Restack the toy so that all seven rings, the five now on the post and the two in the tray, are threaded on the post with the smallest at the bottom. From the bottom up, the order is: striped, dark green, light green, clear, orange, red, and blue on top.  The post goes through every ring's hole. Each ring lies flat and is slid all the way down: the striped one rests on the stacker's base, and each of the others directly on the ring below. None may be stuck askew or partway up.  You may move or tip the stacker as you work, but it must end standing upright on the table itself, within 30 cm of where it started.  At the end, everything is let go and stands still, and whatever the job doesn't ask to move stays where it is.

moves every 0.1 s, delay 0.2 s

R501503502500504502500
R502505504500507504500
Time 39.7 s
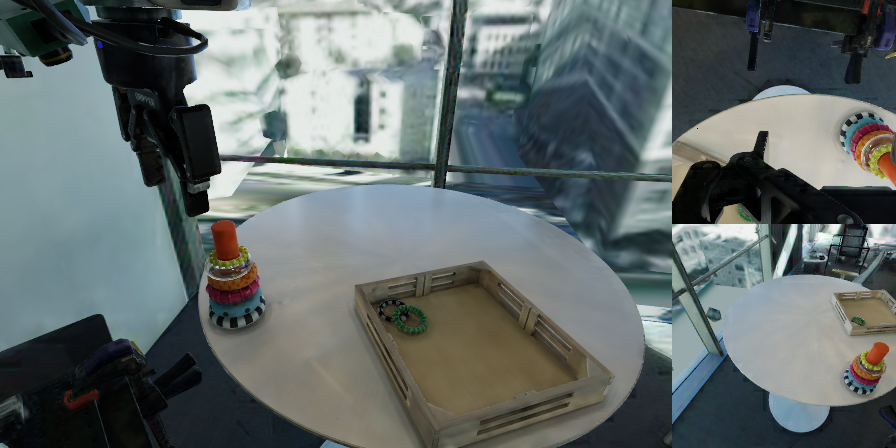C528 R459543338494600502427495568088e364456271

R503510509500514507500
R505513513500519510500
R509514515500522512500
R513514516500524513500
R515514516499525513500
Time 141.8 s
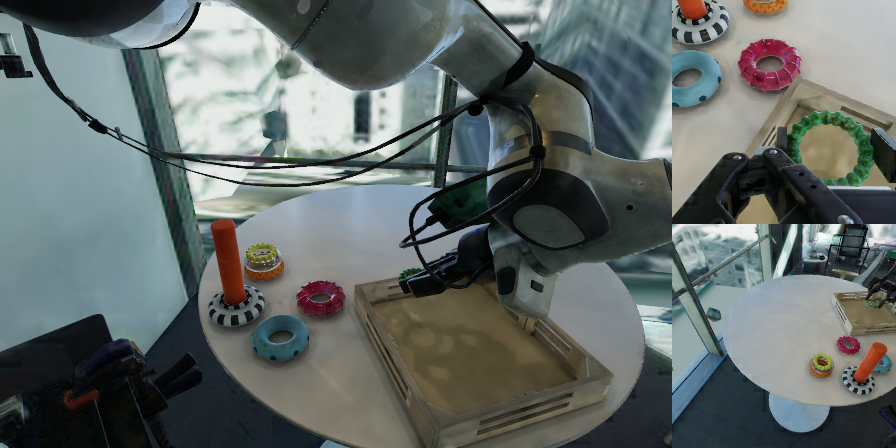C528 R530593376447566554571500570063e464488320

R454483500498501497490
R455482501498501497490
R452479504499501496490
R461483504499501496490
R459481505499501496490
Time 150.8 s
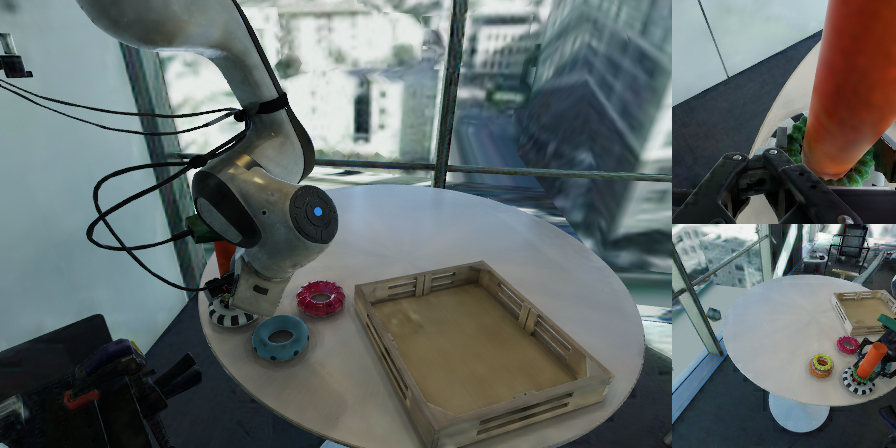C528 R450610391449568552572500570063e433461329

R499510501
R499508501
R499505501
R500503501
hold
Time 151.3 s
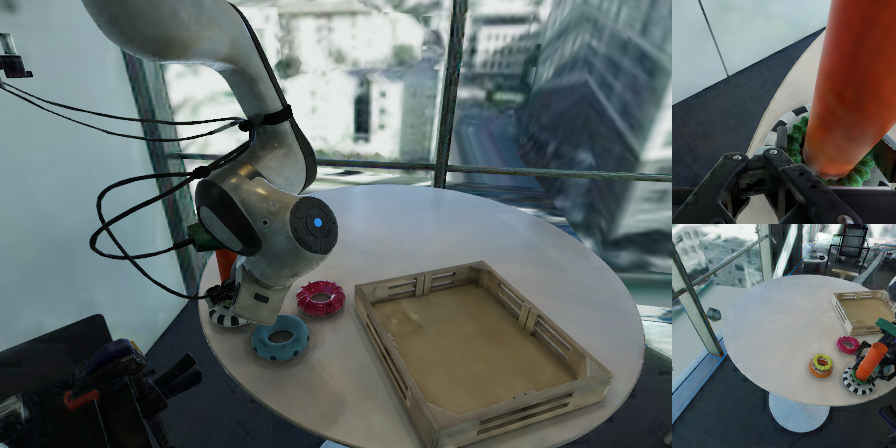C528 R450613391449568552572500570063e435463331

hold
hold
hold
R500499500500500500517
R500499499500500501517
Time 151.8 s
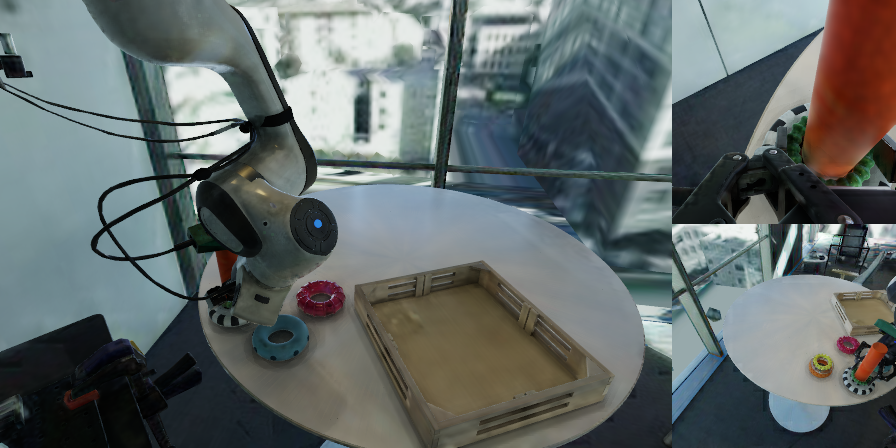C528 R450614392449569552571500570063e436463331

R500499499500500501517
R500499499500500501507
hold
hold
hold
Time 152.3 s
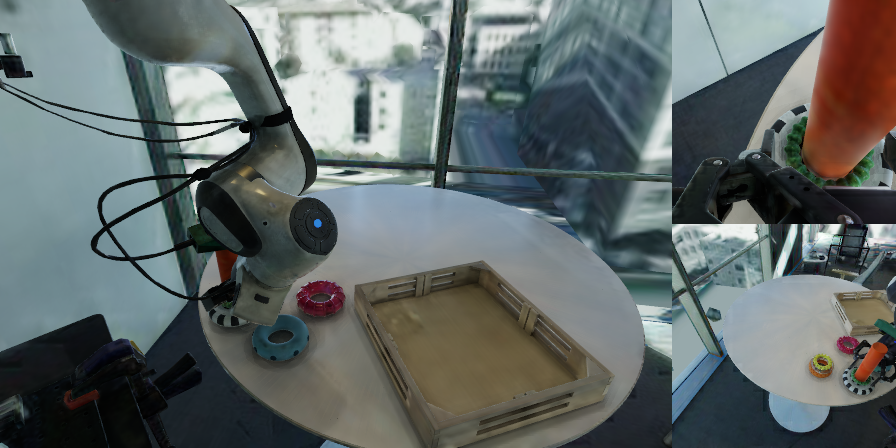C528 R450614392449569552572500570080e436463331

hold
hold
hold
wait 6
R506493494
R512485488
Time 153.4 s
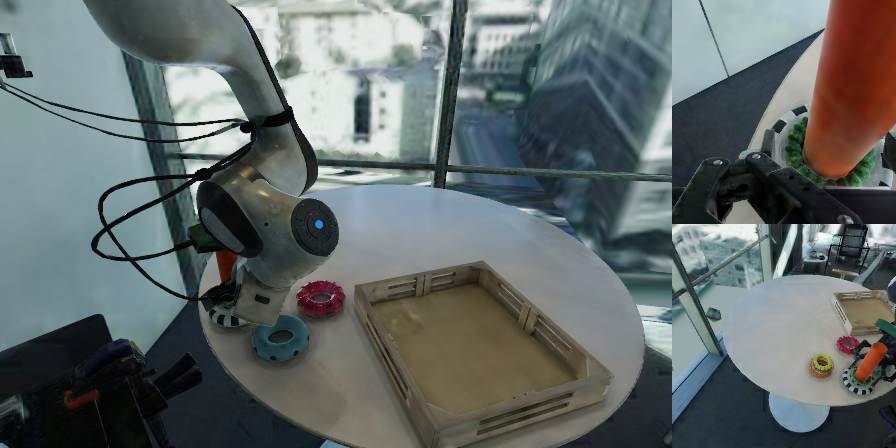C528 R450614391449568552571500570080e436463331

R519475481
R524466477
R529457487501496499500
R532450499501491499500
R527455517501485499500
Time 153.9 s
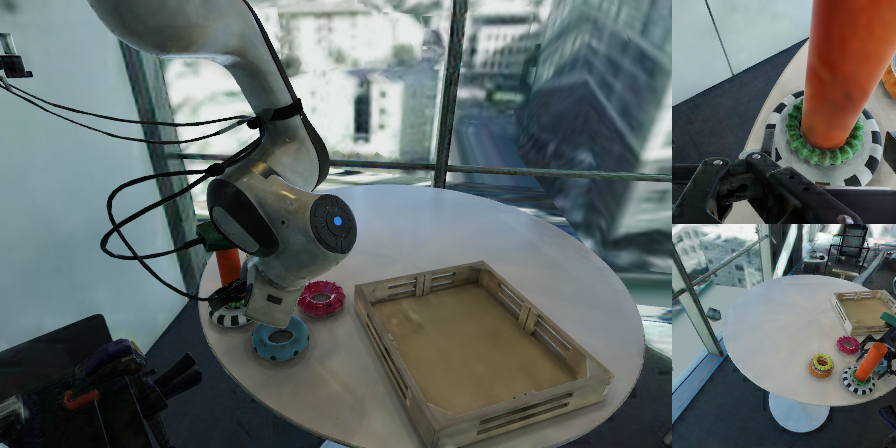C528 R455610386447568551570501571080e436462328

R522463529500480499500
R514475537500477499500
R509486543500475499500
R506494547499475499500
R505499550499474500500
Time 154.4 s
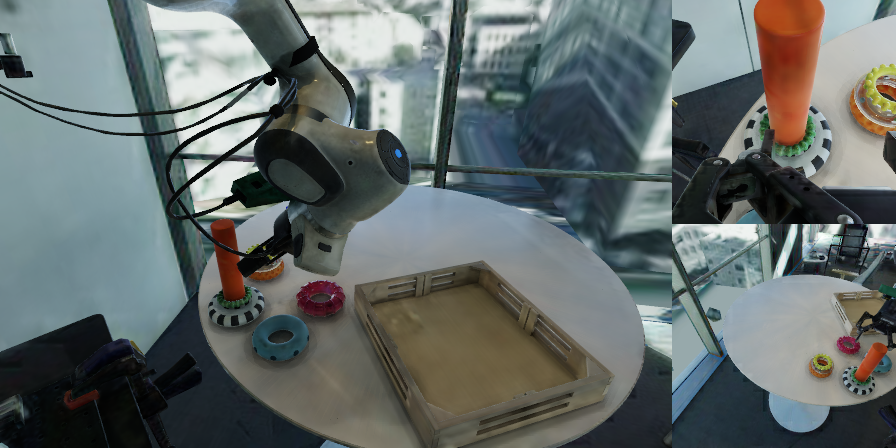C528 R465594391438568539553500585080e435461326

R504502549499474500500
R504503548500474501500
R500508549500476501500
R496513551500478501500
R493515548500482501500
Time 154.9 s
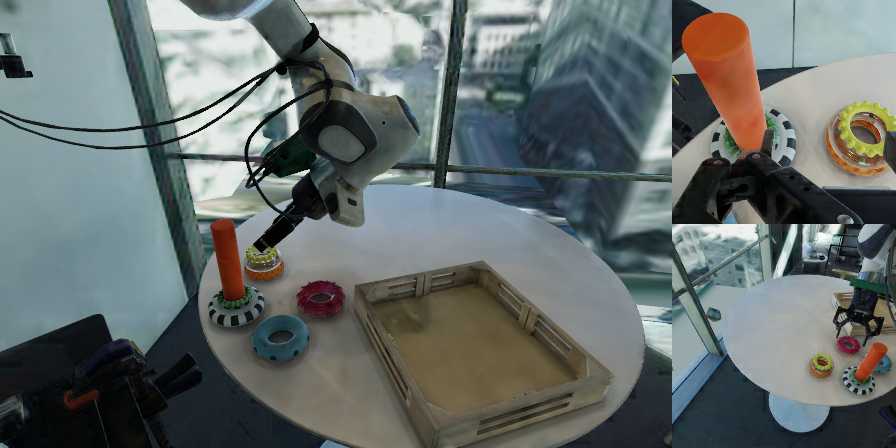C528 R466592406429569517523500597080e440469336

R491521539500486500500
R490523530501490500500
R491522522501493500500
R492518517501495501500
R494511514501496500500
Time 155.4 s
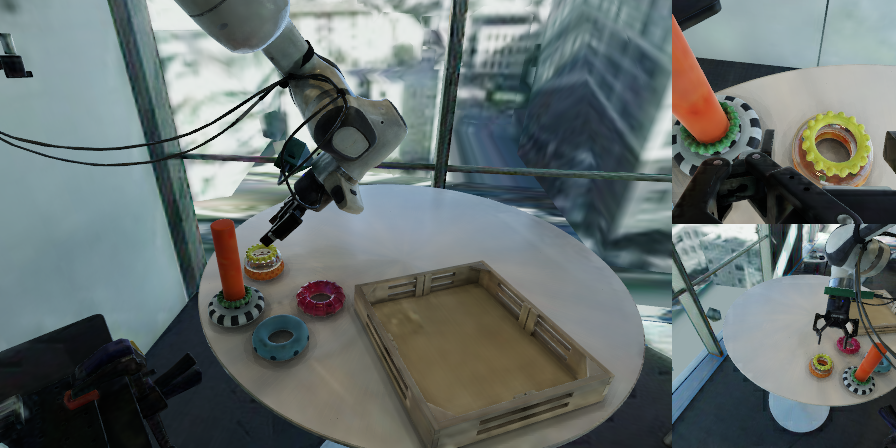C528 R463598418427568503505501600080e444481346

R495508512502497500500
R494507510502497500500
R493507510502498500500
R493508510502498500500
R493509510502498499500
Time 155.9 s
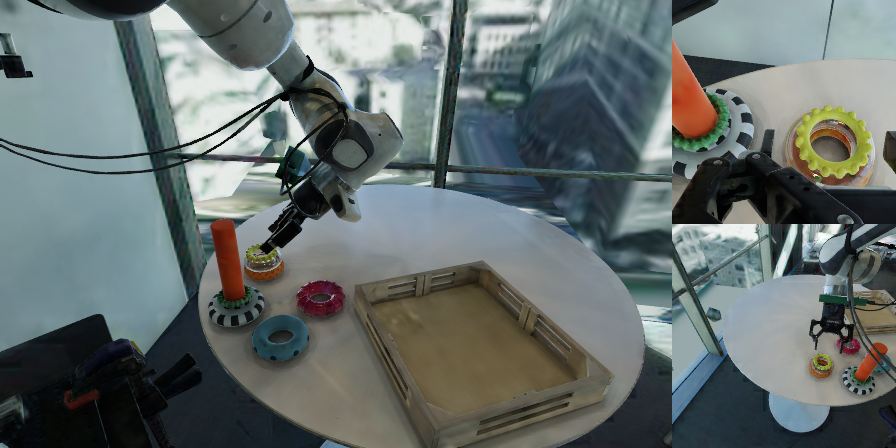C528 R462603420426568501503502600080e445486348

R493510511503498499500
R494508511503498499500
R495506512503498498500
R496504512503498498500
R497503512503498498500
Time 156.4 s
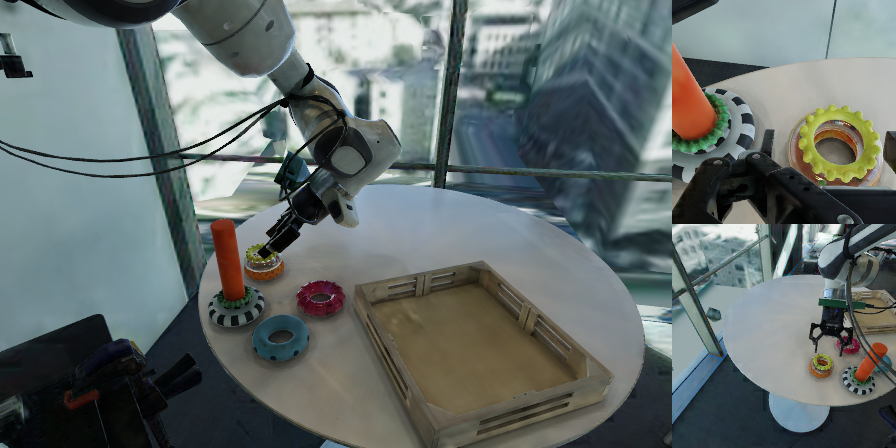C528 R460606419426567500503503600080e446487349

R497502512503498498500
R497502511503498498500
R497502510503498498500
R497502507
R499501503
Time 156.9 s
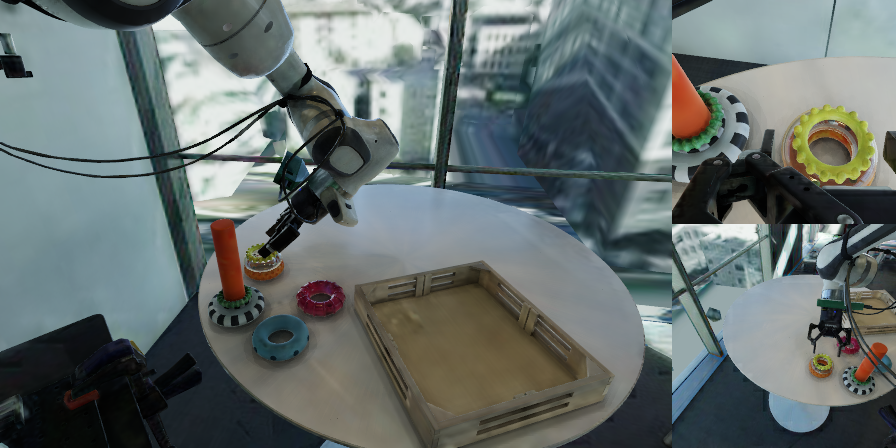C528 R460606421427568500501502600080e445487350

hold
hold
hold
hold
hold
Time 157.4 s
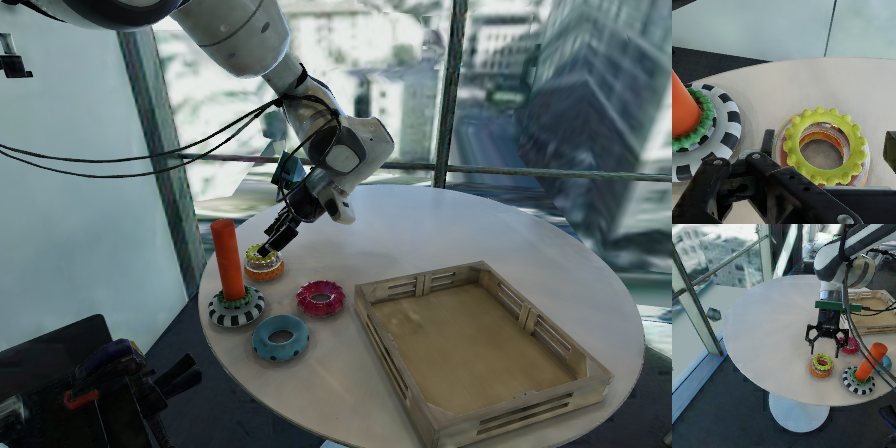C528 R459607422427569500500500600080e445487351

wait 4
R497502500
R495506500
R494508500
R493510500
R493509501
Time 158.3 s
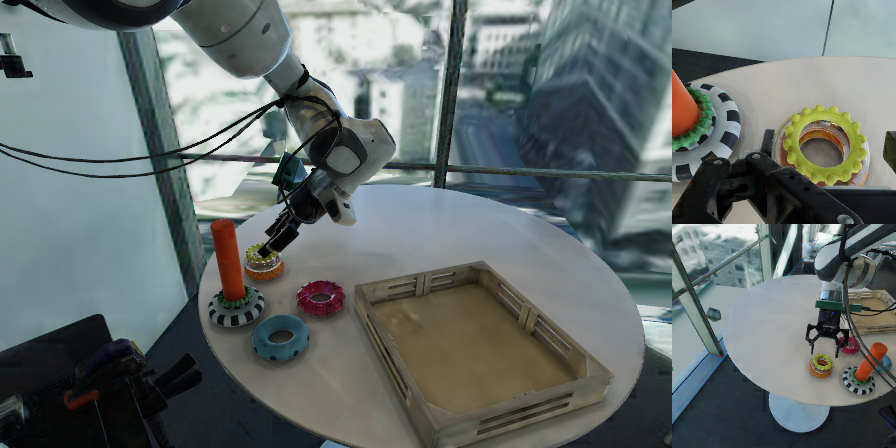C528 R459607422427568500501500600080e445488351

R492509501
R491509502
R491508502
R492506501
R493504501
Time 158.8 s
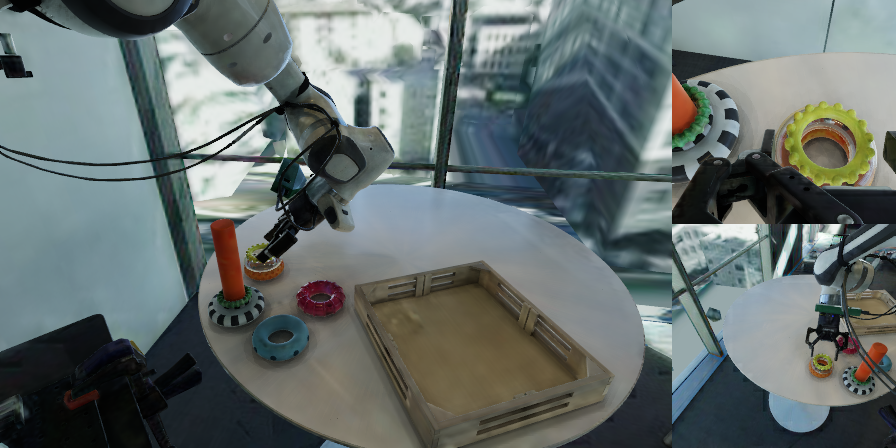C528 R458610422427568501501500600080e445489351

R494502501
R495501501
R495501501
R495500500
R496500499
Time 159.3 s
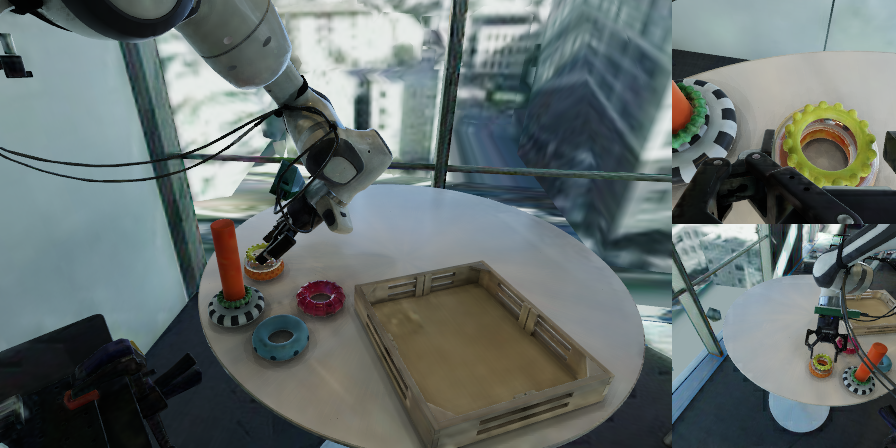C528 R458611422427568501501500600080e445490352

R498499499
R499497499
R500496499
R500496499
R500497499
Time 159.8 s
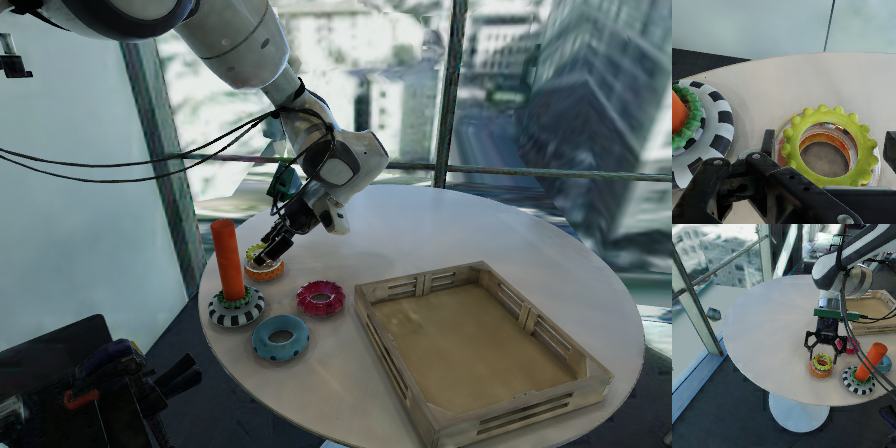C528 R456612423427568500501500600080e445489352

R500498499
hold
hold
hold
hold
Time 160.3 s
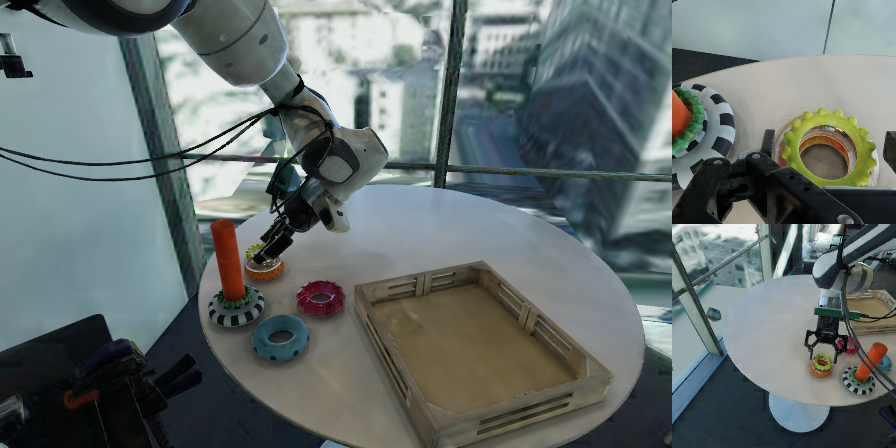C528 R456611422427568500500500600080e445489352

R501501500500500500473
R501501500500500500473
R501501500500500500477
R501501500500500500487
R501501500500500501488
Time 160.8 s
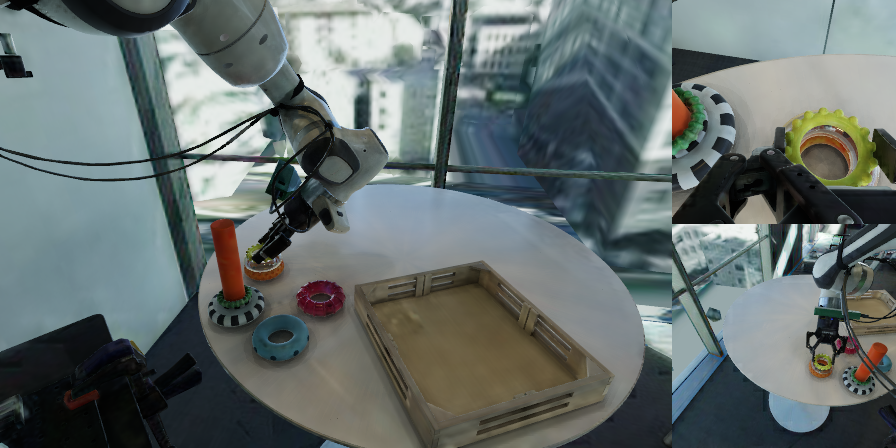C528 R456611422427568500501500600065e444488351

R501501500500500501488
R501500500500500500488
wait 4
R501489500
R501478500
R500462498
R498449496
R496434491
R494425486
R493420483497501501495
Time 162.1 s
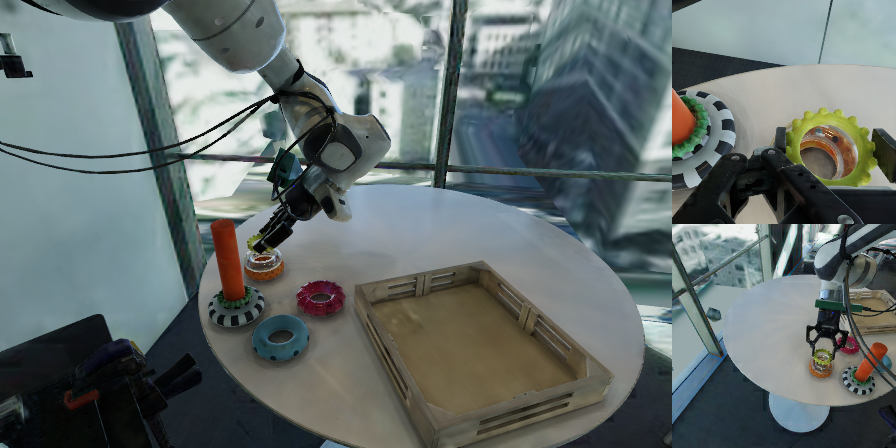C528 R458603423427569501500498600061e443484349

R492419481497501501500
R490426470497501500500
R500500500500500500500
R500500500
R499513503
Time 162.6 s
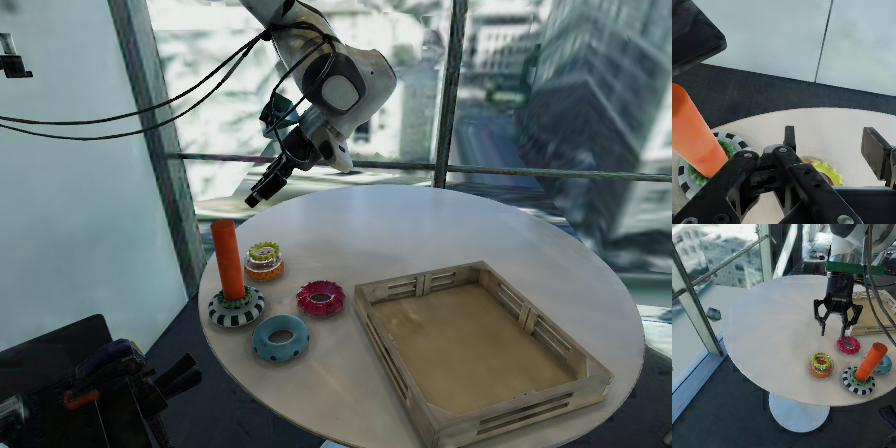C528 R457576421427568502500497600053e438472342

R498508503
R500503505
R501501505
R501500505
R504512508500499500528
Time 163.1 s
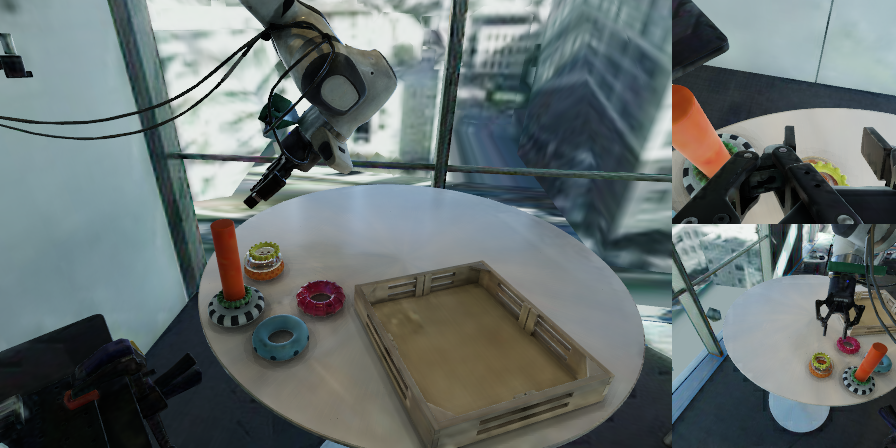C528 R457578420427568502501498600053e437471342

R507523510500499500528
R510537511499499500525
R512547512498499500515
R513550512498499500505
R511537509
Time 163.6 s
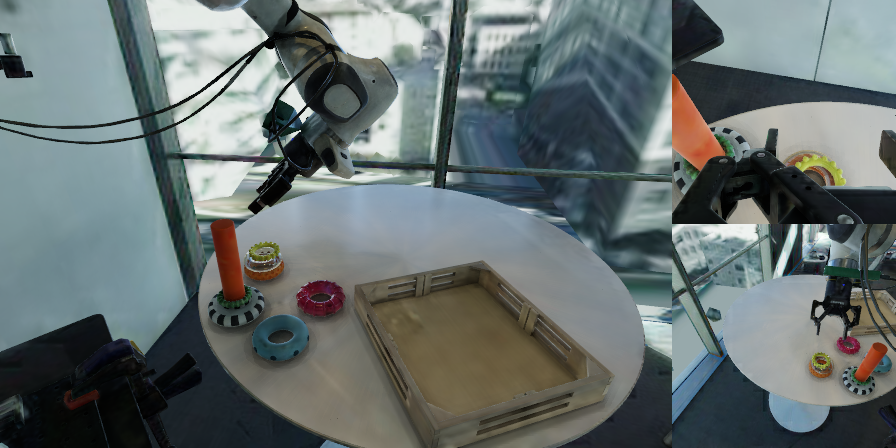C528 R458583422427568502501498600078e439474344

R509532508
R507527506
R505525505
R504523504
R503518503
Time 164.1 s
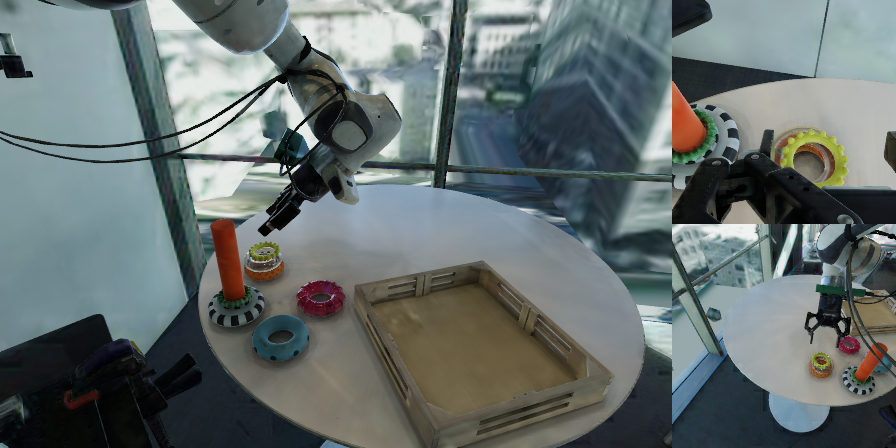C528 R461596425426567502502499600081e444484348

R502516502
R502514501
R501513501
R501513500
R500513500
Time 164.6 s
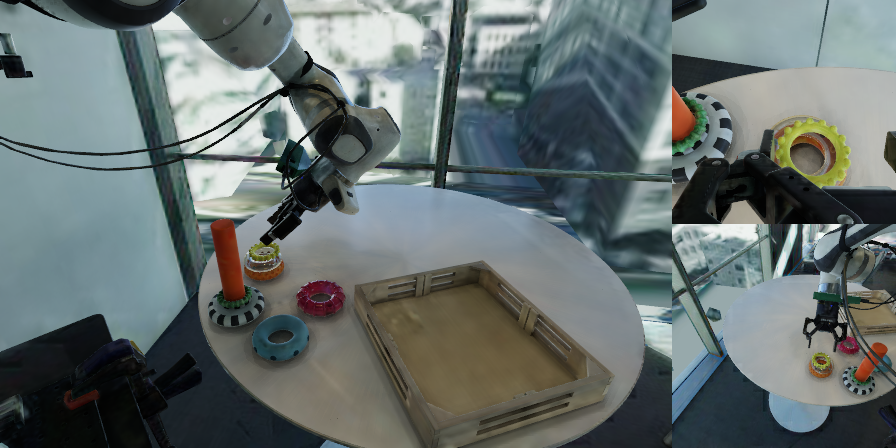C528 R461601425426567502501499600081e445487350

R500513500
R500511501
R501508501
R502506501
R502504500
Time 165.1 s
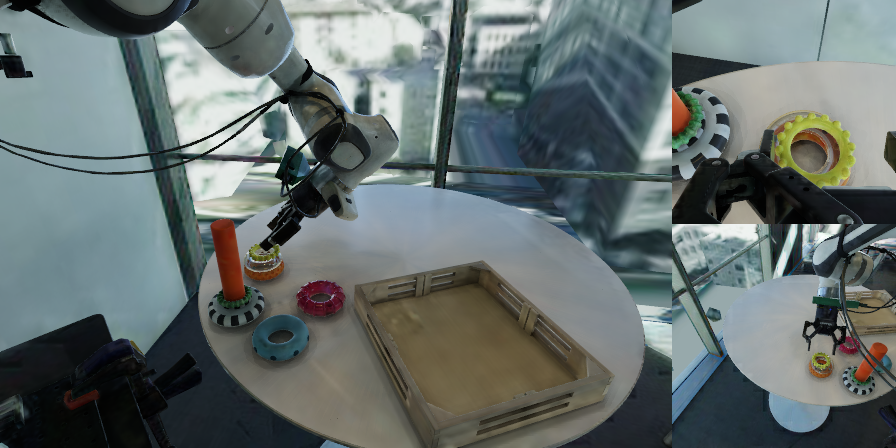C528 R460605425426567502501499600081e445489351

R502504500
R502504500
R501504500
R501503500
hold
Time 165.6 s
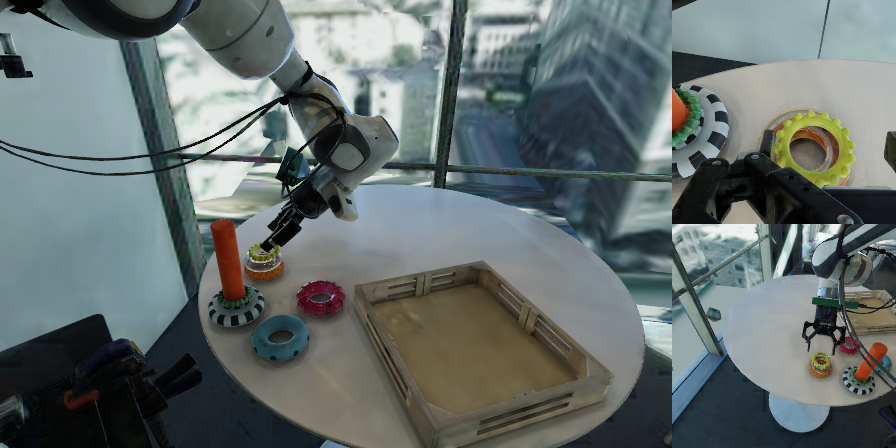C528 R460605426426568501501499600081e446489351

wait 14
R498501496499501500500
R497503493
R495506493
R494508492
R494508493498501500500
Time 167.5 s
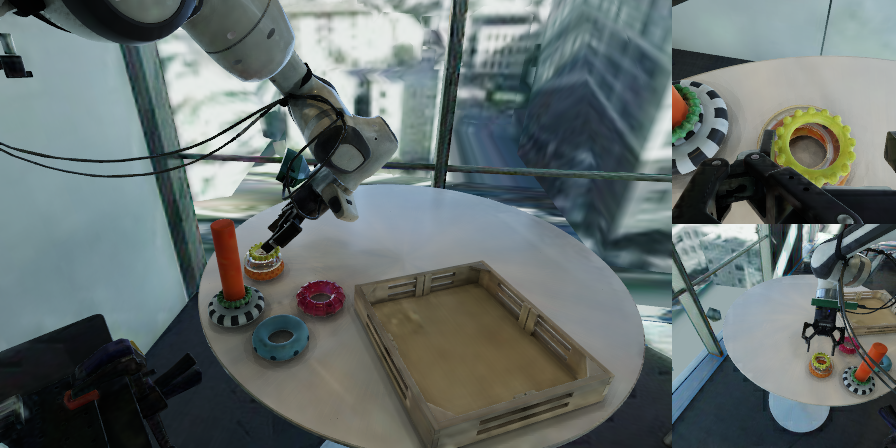C528 R460606425427568500500499600081e446490352

R494508494
R493509496
R493509497
R494507497
R495505498
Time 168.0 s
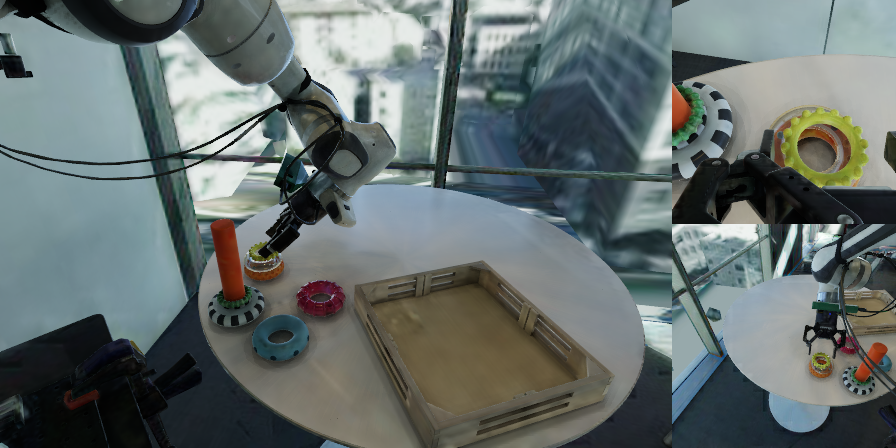C528 R459609424426568500500501600081e446490352

R496503498
R497502499
R497502499
R497502499
R497501498
R497500499
R498499499
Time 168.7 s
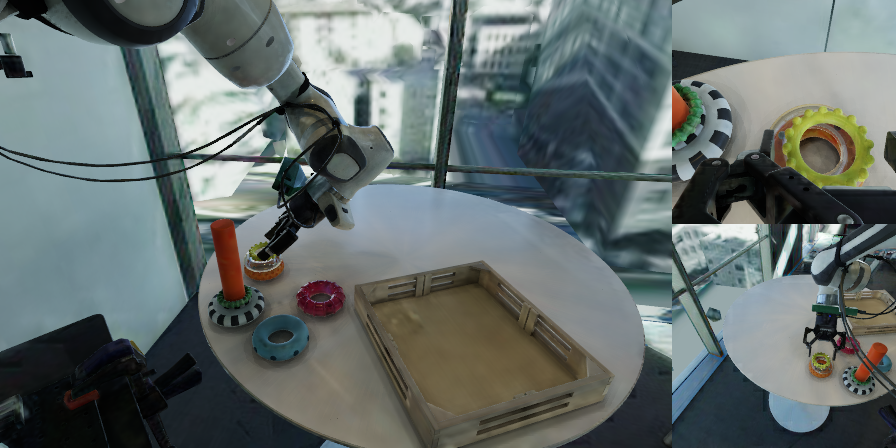C528 R459610424426568500501501600081e446491352

R499498500
R499497500
R500497500
R500497500
R500497500
R500498500
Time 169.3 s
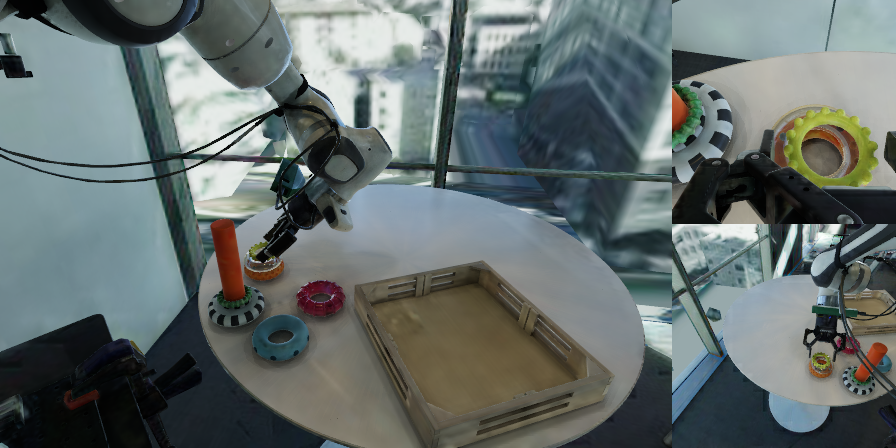C528 R458611424427568499501501600081e445491352

hold
hold
hold
hold
R500500500500501500471
R500500500500500500471
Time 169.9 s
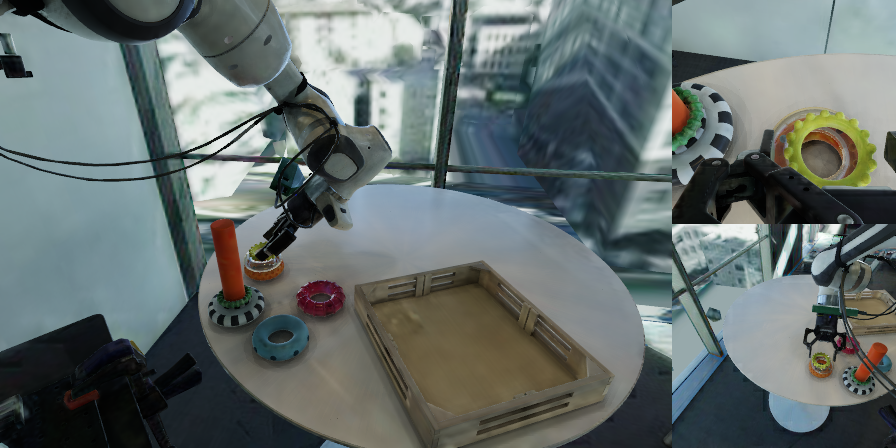C528 R458610424427568500501501600081e445490352

R500500500500500500475
R500500500500500500486
R500500500500500500489
R500500500500500500489
R500500500500500500489
